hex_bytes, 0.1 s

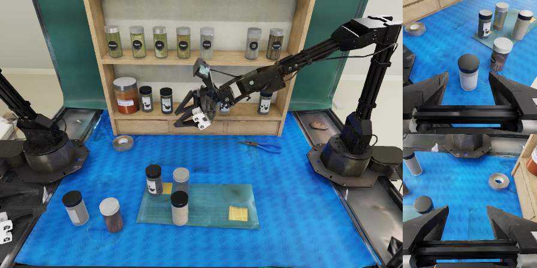R -60 408 633, -87 49 -1, -4 -5 100, 53. L -359 473 381, 70 34 63, 67 -1 -74, 53. Camera 603, 1 59 81, 100 -2 0

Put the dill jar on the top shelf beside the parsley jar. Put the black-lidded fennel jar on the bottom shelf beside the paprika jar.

7C37C48198DE7F87A1246800800800800800800223
